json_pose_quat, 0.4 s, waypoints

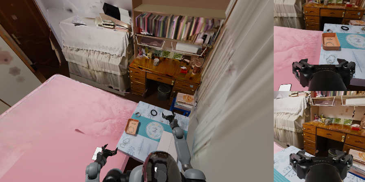R 660 -216 187, 95 16 -28, 17 -99 2, 102. L 291 337 177, 76 -23 -61, -27 -96 3, 102. Camera -46 66 1332, 66 4 -75, 2 -100 -3
{"right": {"position": [0.660, -0.216, 0.187], "rotation": [0.043, -0.796, -0.074, -0.600], "gripper": 0.102}, "left": {"position": [0.291, 0.337, 0.177], "rotation": [0.071, 0.889, -0.116, 0.436], "gripper": 0.102}}

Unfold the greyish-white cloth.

{"right": {"position": [0.659, -0.263, 0.212]}, "left": {"position": [0.289, 0.289, 0.171], "rotation": [0.066, 0.856, -0.236, 0.455], "gripper": 0.050}}
